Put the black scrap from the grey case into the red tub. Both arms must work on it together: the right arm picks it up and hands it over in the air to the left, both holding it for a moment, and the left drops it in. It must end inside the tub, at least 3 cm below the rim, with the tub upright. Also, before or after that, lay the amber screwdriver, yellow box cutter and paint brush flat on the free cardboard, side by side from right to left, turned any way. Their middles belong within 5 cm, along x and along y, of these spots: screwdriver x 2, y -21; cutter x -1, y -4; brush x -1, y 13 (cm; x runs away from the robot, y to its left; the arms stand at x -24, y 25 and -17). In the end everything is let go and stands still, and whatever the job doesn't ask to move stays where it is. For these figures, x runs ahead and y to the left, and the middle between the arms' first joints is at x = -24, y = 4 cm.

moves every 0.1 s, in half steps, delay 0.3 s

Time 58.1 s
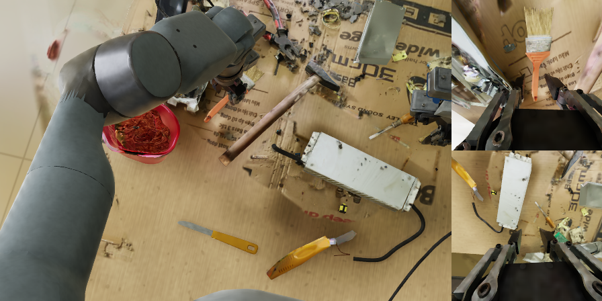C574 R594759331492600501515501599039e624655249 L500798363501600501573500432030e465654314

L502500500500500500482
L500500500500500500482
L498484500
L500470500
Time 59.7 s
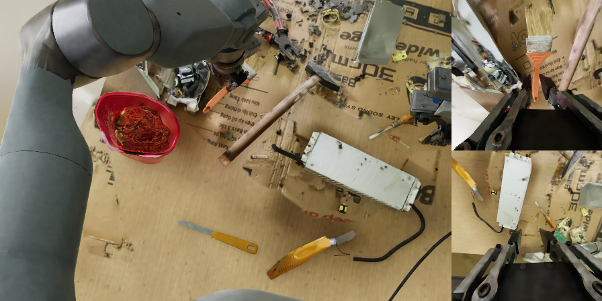C574 R594759331492600501515501599039e624655249 L499783363500600501573501431019e457638320

L504488439498518499490
L502494432500528500490e499464506
L502498438498524500490e507468504
L499498436498526500490
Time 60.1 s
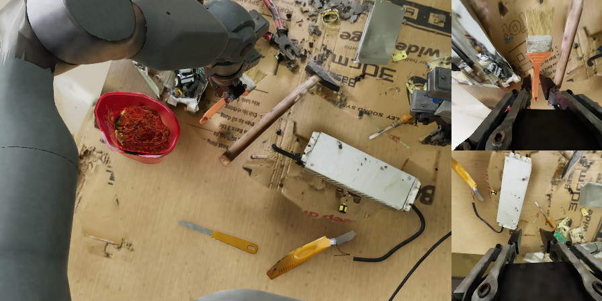C574 R594759331492600501515501599039e624655249 L499780355500600501568501426019e453632321

L501498434500530500490
L502498438498524500490
L498498439500524500490
L497498437502530500490
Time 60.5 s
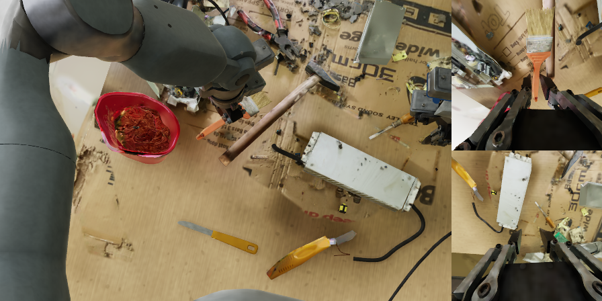C574 R594759331492600501515501599039e624655249 L499779341501600501551501414019e453627322

L498500439498524500490
L493500438498524500490
L493498436500530500490
L492498440498524500490
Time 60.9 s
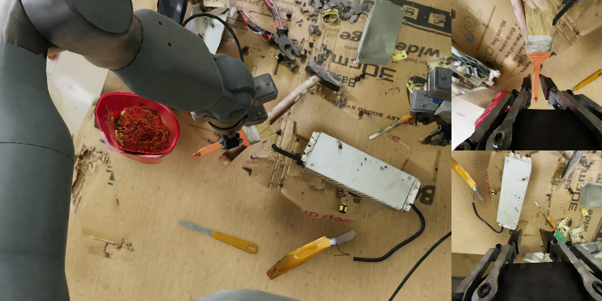C574 R594759331492600501515501599039e624655249 L498780330501600501537501407019e453624322

L492498440500524500490
L487498437502530500490
L487500437498524500490e490504500
L484500440498524500490e484508500
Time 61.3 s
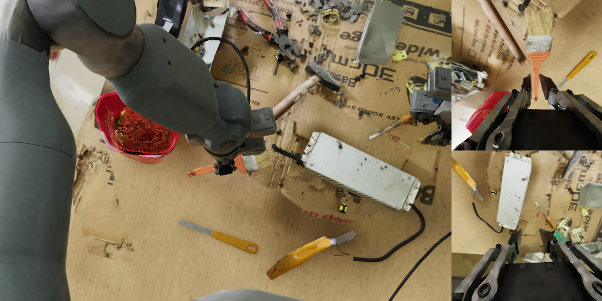C574 R594759331492600501515501599039e624655249 L496780318501600502517502402019e454623322

L482500434498528500490
L485502436496524501490
L481504439498524500490
L478504435500528500490e494514499
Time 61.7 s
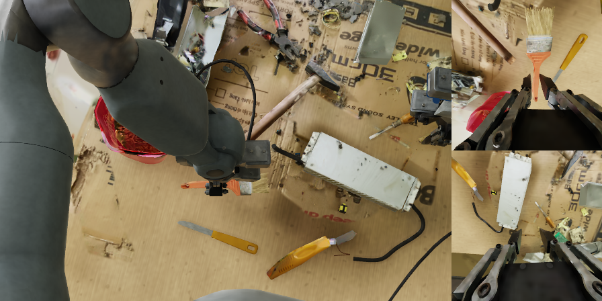C574 R594759331492600501515501599039e624655249 L494779308501600502500502400019e453623322

L479504437498524500490e489516498
L479512437498522500490
L477520440500528500490
L477520440496524501490
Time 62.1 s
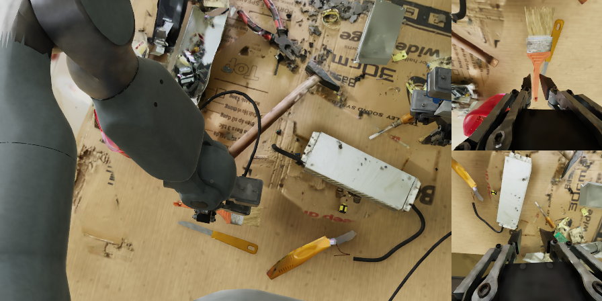C574 R594759331492600501515501599039e624655249 L490780296501600501482501402019e455625322

L483530457498516500490e499538494
L489540470500512500490e492550492
L488542468498508500490
L493534479500506500490
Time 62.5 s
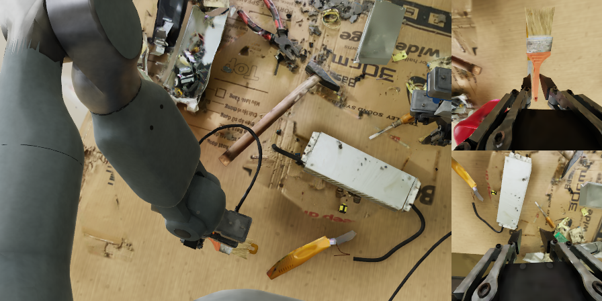C574 R594759331492600501515501599039e624655249 L486784286501600501466501406019e456629322

L495526487500506500490
L498522490
L499520496e488524495
L499518496e484522494
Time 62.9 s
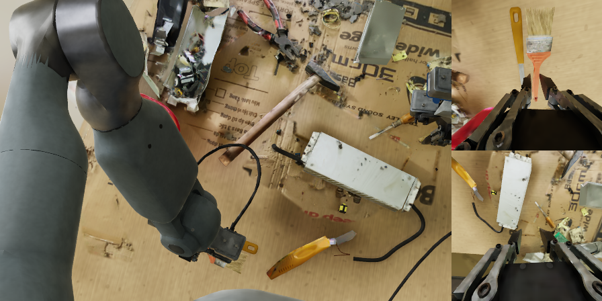C574 R594759331492600501515501599039e624655249 L484792281501600500460501408019e456638320

L500516498
L502516500
L502516500
L503514497
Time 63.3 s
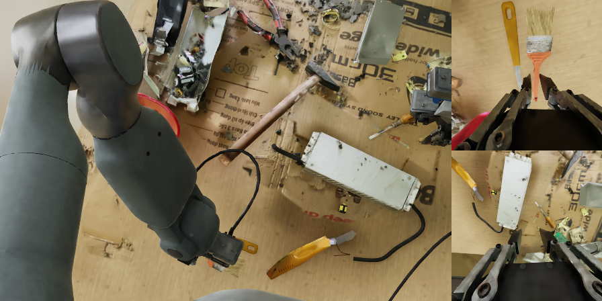C574 R594759331492600501515501599039e624655249 L483795280501600500459500409019e455641319

L503508497500500500515
L501502498500500500515e493506498
L501500498500500500512e492504500
hold
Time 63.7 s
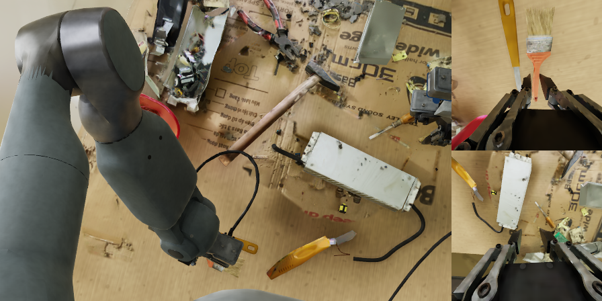C574 R594759331492600501515501599039e624655249 L483798280501600500460501409020e455644318

hold
hold
hold
hold
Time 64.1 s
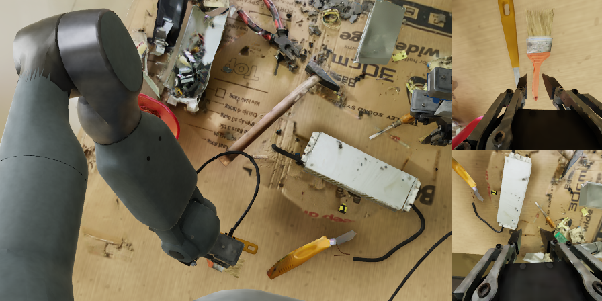C574 R594759331492600501515501599039e623655250 L484798280501600500460501409032e454643319

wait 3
R506510517502492500500 L500470500
R513522536503484497500 L500440500
R514520534503488495500 L505444503
R515518527503486495500 L505444503
R515522527503480495500 L500434502
R514524532502478493500 L503424503
R511516520503488495500 L502448501
